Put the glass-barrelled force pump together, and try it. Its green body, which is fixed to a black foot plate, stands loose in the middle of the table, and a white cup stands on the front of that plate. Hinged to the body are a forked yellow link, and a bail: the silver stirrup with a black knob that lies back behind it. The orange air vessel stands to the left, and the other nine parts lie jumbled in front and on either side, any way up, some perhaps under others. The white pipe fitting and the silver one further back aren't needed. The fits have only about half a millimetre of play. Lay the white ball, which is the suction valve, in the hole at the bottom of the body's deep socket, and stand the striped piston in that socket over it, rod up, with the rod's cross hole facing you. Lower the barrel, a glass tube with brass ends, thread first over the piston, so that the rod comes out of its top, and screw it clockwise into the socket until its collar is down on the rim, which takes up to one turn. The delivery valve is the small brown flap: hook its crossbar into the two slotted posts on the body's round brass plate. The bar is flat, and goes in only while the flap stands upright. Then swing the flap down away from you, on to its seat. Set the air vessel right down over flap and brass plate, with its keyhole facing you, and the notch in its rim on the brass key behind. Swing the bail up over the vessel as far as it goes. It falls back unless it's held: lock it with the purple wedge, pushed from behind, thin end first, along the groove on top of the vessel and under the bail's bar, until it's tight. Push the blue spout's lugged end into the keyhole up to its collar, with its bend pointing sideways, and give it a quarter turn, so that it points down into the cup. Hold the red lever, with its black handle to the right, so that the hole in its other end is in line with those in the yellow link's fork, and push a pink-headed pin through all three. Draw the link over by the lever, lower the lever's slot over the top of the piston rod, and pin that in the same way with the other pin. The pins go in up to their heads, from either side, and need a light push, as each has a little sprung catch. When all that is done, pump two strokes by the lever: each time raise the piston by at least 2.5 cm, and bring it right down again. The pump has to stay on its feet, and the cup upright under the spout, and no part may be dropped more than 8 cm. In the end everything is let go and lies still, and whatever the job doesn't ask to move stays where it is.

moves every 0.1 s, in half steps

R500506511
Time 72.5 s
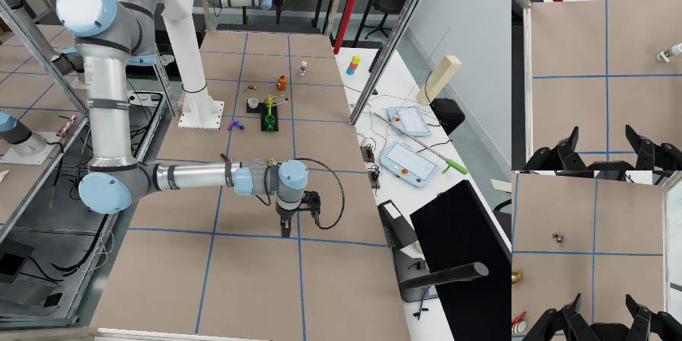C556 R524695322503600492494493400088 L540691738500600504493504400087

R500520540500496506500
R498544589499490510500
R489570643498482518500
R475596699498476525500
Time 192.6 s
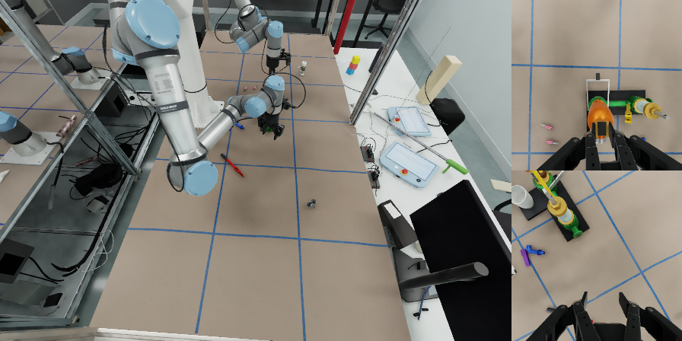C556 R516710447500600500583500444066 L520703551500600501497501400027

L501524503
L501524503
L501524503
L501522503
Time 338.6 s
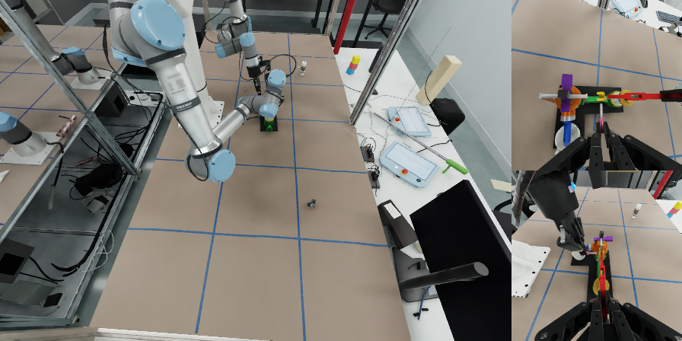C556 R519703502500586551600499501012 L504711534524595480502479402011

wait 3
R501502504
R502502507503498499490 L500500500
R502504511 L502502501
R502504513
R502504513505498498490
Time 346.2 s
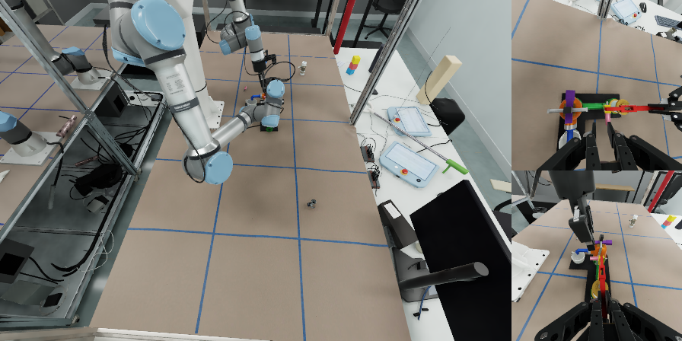C556 R519705502502579561600496503012 L511703535524595480502479402025

R501500479 L499460502
R501502473506500500490 L499470502
R501502468508500501490 L499482502
R501502468508500501490 L500490500
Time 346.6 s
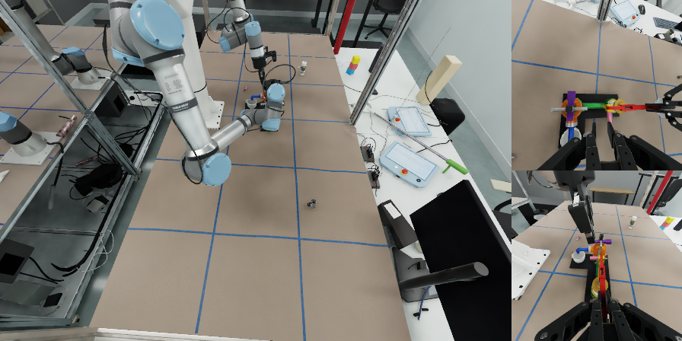C556 R519705499502577563600496503012 L510699535524595480502479402025

R499510474515500501490 L502496501
R499516480521500501490
R498516487519500500490
R499520491522500499490
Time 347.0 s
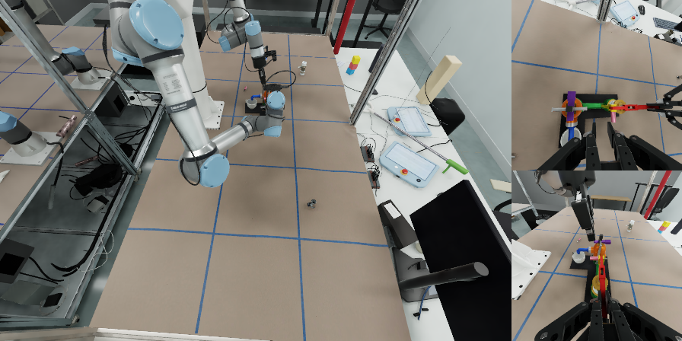C556 R520706496502573569600496502012 L510698535524595480502479402025

R499522496523500500490
R499520497521500501490
R498522499521500501490
R497520501521500501490
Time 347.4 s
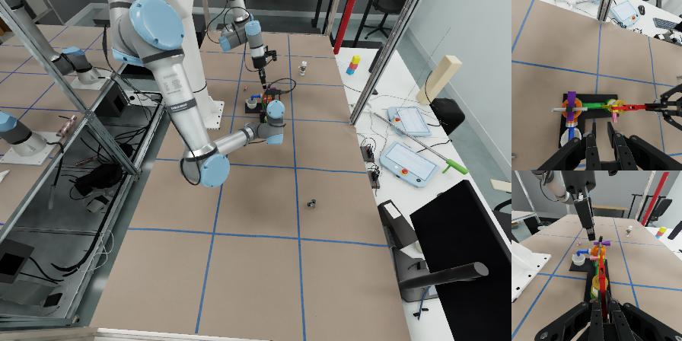C556 R520709496502566575600495502012 L511698535524595480502479402025

R497518501519500500490
R497518503519500500490
R499516504517500500490
R499514504516500502490
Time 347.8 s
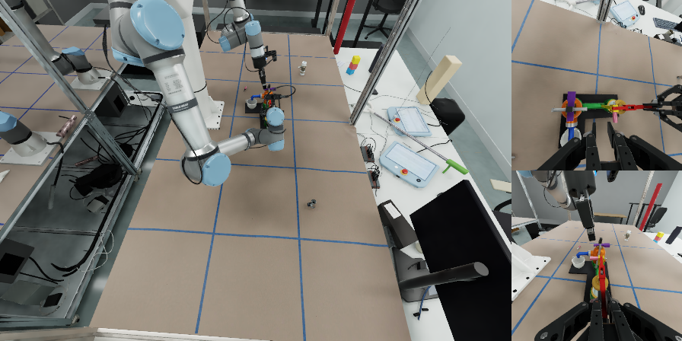C556 R520711495502560580600495501012 L511698535524595480502479402025

R499514504515500501490
R499512504513500500490
R498512506513500500490
R498510506511500500490
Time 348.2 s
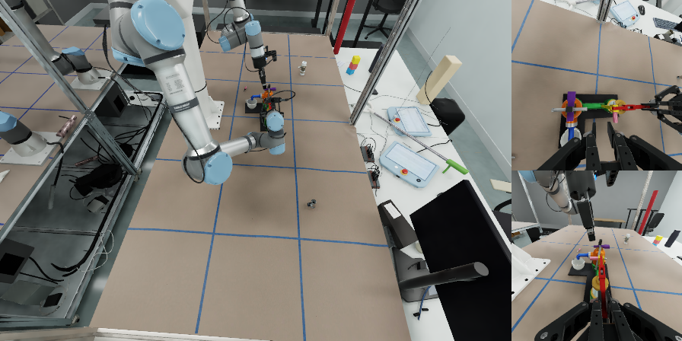C556 R520712496502556583600495501012 L511698535524595480502479402025

R498510506510500501490
R499508504510500501490
R499508504508500501490
R499506504506500500490
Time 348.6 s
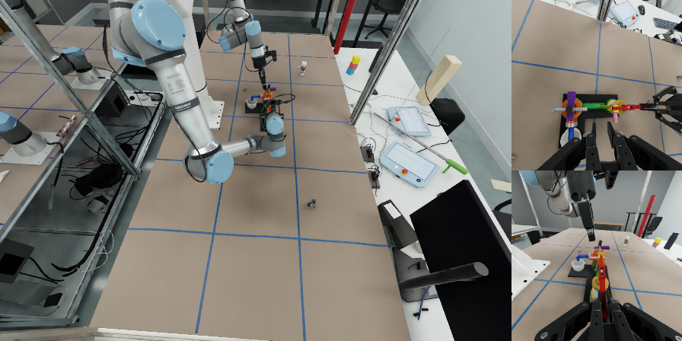C556 R520713496502552585600496501012 L511698535524595480502479402025

R499506504506500500490
R499506504506500500490
R499508504508500501490
R498508506508500501490
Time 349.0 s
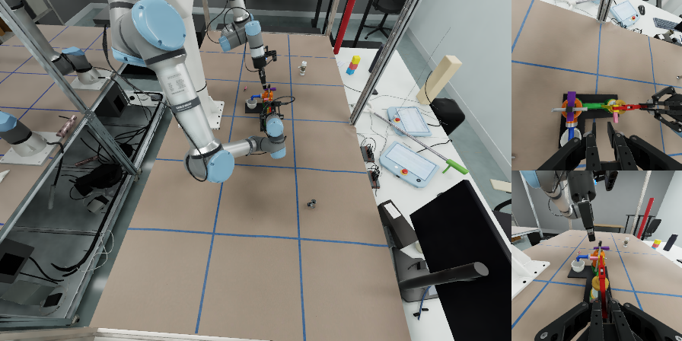C556 R520714496502550587600495501012 L511698535524595480502479402025

R498508506508500501490
R498508506508500501490
R499508504508500501490
R499506504506500500490
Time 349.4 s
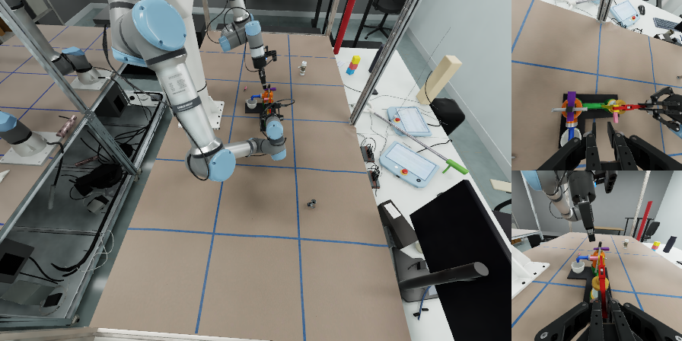C556 R520715496502547588600496501012 L511698535524595481502479402025

R499504504
R497502503
R497502503
R497500503
